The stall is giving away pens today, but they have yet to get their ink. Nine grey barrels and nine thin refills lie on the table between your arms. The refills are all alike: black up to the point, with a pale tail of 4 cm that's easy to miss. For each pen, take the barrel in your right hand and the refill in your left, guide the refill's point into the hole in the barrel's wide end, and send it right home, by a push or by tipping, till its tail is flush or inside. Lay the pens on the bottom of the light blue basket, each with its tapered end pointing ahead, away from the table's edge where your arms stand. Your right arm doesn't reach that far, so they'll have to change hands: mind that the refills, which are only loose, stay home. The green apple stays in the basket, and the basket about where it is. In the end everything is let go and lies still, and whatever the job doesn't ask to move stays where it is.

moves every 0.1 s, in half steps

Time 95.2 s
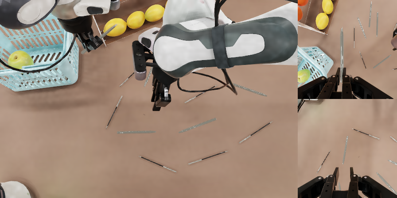C566 R480688322475592471486526595028e586574280 L436651354492600505577510437010e374543261

R402616412572524429500 L327534542482376468490
R432616447555520450500 L333532543482386477490
R454618481539514472500 L338528543481398483490
R479588517521510488500 L352522536485426489490
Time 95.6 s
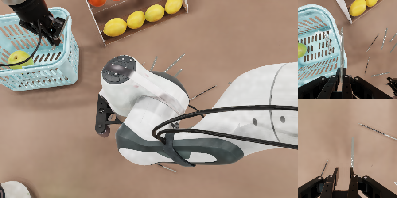C566 R470704307499600496497504600028e569582266 L410655363505600494599494485010e370543262

R493554541511508494500 L364518533489448495490
R495522540507506499500 L390544525492470499490
R491504525506504501500 L409570520496482500491
R491500509 L446610513496492500490
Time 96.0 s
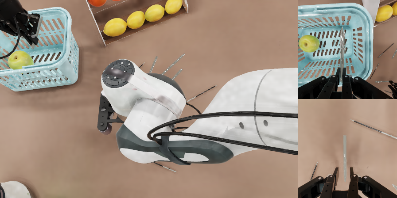C566 R470708312500600499499501600028e567587267 L392660367507599491600493502010e369543266

R492502503 L469642510
R496506500 L488664503
R496508498 L497672501
R497508497 L498670499
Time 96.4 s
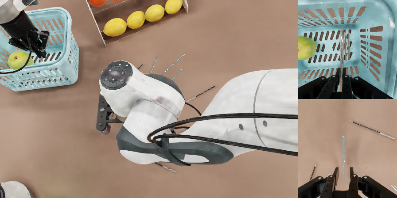C566 R470708313501600500500500600028e567587267 L389682368507599490600493502010e371546279

R496504498 L501664498
L503636499
L504610500
L504580500
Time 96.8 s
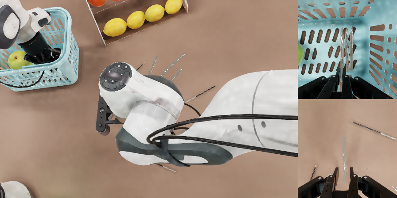C566 R469709312501600500500500600028e566588267 L389701367506599489600494502010e373552292

L504560502
L505536504505498498491
L504518506505498498491
L504506506
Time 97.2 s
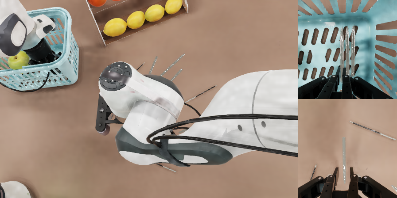C566 R469709312501600501500499600028e566588267 L389709367506599490600494502010e374555297

L505502504
L505502504
L504502502
hold
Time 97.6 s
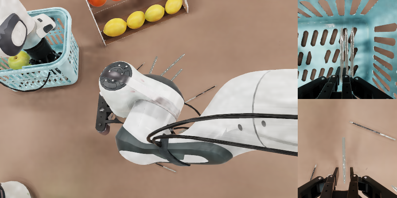C566 R469709313500600500500500600028e566588267 L390709368507599491600493503010e374555298

hold
L497502497
L496500494
L498500495
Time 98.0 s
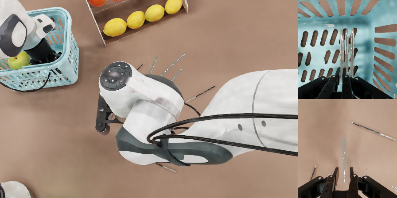C566 R469709312500600500500500600028e566588267 L390709368507599491600493503010e374555298

L500498496
hold
hold
hold
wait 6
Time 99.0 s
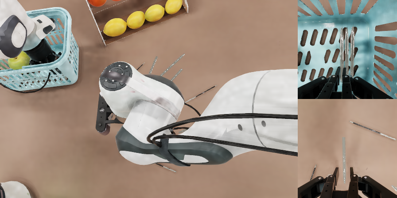C566 R469709312500600500500500600028e566588267 L390709368507599491600493503010e374555298

hold
hold
hold
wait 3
R503508499 L500500500498500499514
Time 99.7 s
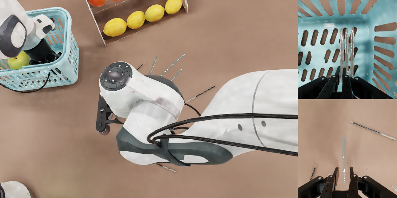C566 R469709312500600500500500600028e566588267 L390709368507599492600493503010e373555297

R503516497 L500500500498500499506
R503520497 L500500500498500499506
R501522498
R498520499 L500470500
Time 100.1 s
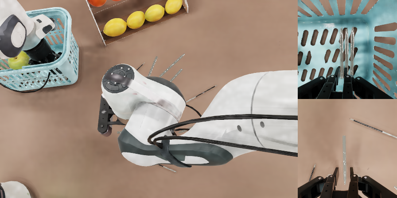C566 R470710312501600500500500600028e566588267 L390709368507599492600493503015e373555297

R497516501 L500442500
R497514501 L499386502
R496510500 L497340503
R496510500 L494306504
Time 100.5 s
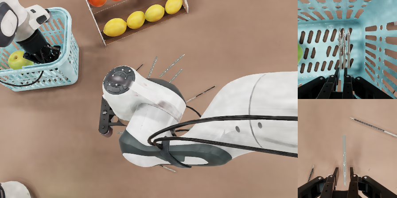C566 R470712312501600500500500600028e566589267 L391695368509599490600491502015e372550287

R496508500 L490288502
R495508502 L491294481504498506500
R495506502 L495304463505496509500
R495506502 L512358411506496511500
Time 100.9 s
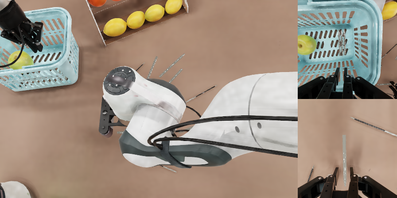C566 R470713312501600500500500600028e566589267 L392665365510599491599490501015e369544265

R495504502 L530404366508496512500
R495504502 L541434332509496515500
R495504502 L542442315510496516500
R495504502 L540438314515494516514
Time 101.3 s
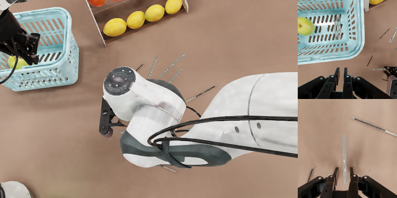C566 R470713312501600500500500600028e566589267 L399654346507599492600493500015e367543244

R495502502 L539430318518494515514
R495500502 L527478358516492509512
R495500502 L515530399515492507500
R497500501 L500546447510492502500
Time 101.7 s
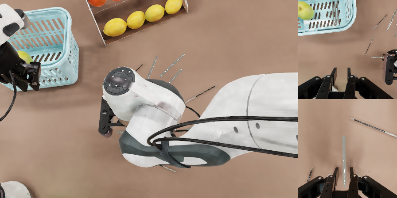C566 R469713312500600501500499600028e566590267 L405649321500600497600499499030e361553216

L497540479506492501500
L500520504506492501500
L507504514507494499500
L510498518507494499500
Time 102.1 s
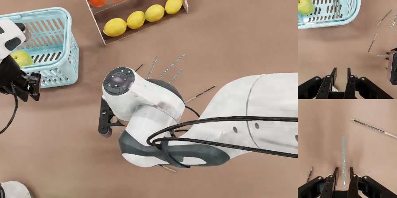C566 R469713312500600501500499600028e565590267 L404653318500600498600500500030e360555212

L510498516506494501500
L508500512504496500500
L506500507
L503502503
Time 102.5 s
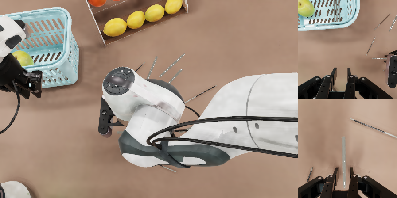C566 R469713312500600501500499600028e565590267 L405652320501600500600499502030e360555212

hold
hold
hold
hold
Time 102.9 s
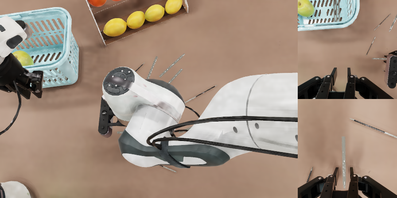C566 R469713312500600501500499600028e565590267 L406653320501600500600499502030e360554213

hold
hold
hold
hold
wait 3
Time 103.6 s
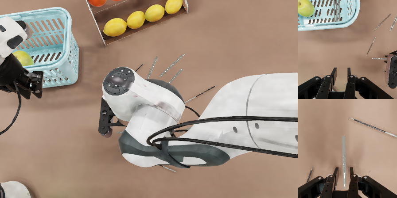C566 R469713312500600500500500600028e565590267 L405653320500600500600500502030e360554213

hold
hold
R500498500500502500472
R500500500500502500472
R500500500500502500475
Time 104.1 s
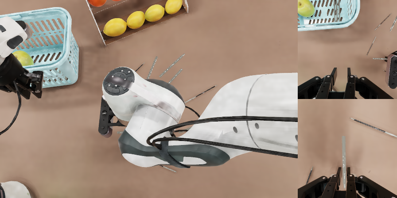C566 R469713312500600500500500600011e565590267 L405653320500600500600500502030e360554213

R500500500500502500485
R500498500500502500492
R500498500500502500492
R503476499500502500492
R504452500
R545426503 L522508505500506500500
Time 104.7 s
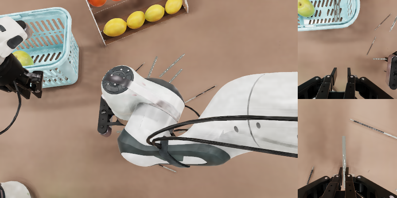C566 R469711313500600501500499600008e567588267 L405653320500600500600500502030e360554214

R586408504 L542518508500512500500
R641412504 L587540515500526500500
R683424499 L624558521497536501500
R706434497 L656576524494546499500
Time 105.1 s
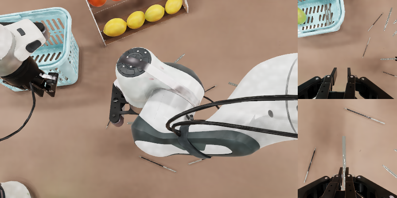C566 R484700316502600500502499600008e575575266 L416656323499600505600501491030e362550221

R716442493 L675586526491550500500
R716444488 L684592531487552499500
R713444487500500504492 L687594532487554499500
R709444485502500505492 L686596536489554500500
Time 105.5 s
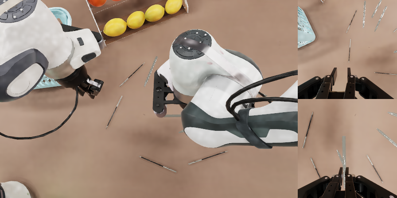C566 R509694318503600500502500600008e590561263 L437666325500600505595502469030e370544241

R704442485501498507492 L685596538489554500500
R702442486503498508492 L685596538489554500500
R698442489503498508492 L685596538489552500500
R696442490503498508492 L687598539489550500500
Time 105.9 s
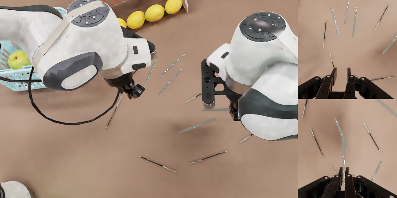C566 R537687319503600498504501600008e608550257 L462677330499600504582503443030e383545268

R693442491504496506492 L688598537490548498500
R692442493506496507492 L688598537492546499500
R692442493506496505492 L687598539491546500500
R694440494506496505492 L669604539493544501500
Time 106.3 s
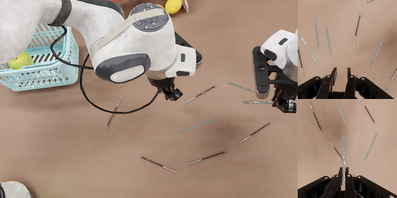C566 R568680321502600498505502600008e628544246 L492690335502600503563501423030e399559292

R692440493505496502492 L652610538494544504500
R684442491505494502492 L603606534495532506500
R675444492505494502492 L563598526495520506500
R638454490507494503492 L528566521495512506500
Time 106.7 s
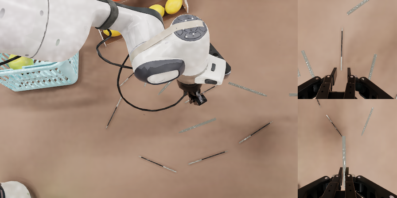C566 R593673322502600497505502600008e641543235 L507703337502600501552500414030e411574302

R607464491507494503492 L507534519498508505500
R561478491507494503492 L497510516498504504500
R530488492506494501492 L492498514500504504500
R512494492504494500492 L490496508499504506500
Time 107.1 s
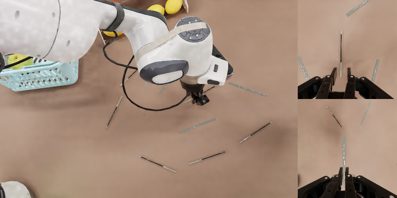C566 R605669321500600498505502600008e648545226 L510708338502600500551499414030e413578304

R507496494504494500492 L489498506498504505500
R507496499504496500492 L489500504
R507496499504496500492 L493502501
R507496499 L496502500
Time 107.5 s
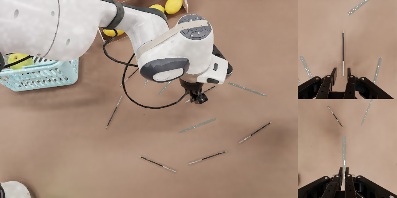C566 R605669321500600499504501600008e648545225 L508707340500600500549500413030e413578304

R504496500
R504498502
L502502496
L502502496
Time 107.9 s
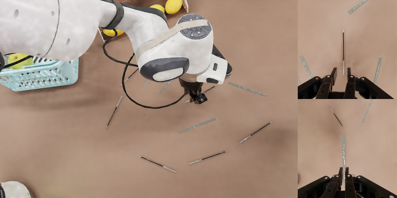C566 R606669321500600500503500600008e649546223 L508707339500600500549500413030e413578304

hold
R498502504
R498502504
hold
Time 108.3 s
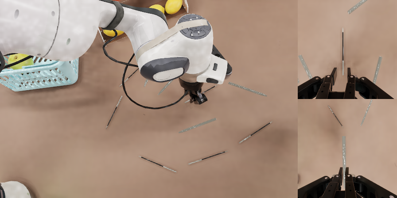C566 R606669321500600500503500600008e649546223 L508708339500600499549500413030e413579305

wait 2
L502508501
L504514500
L504518500
L504520502
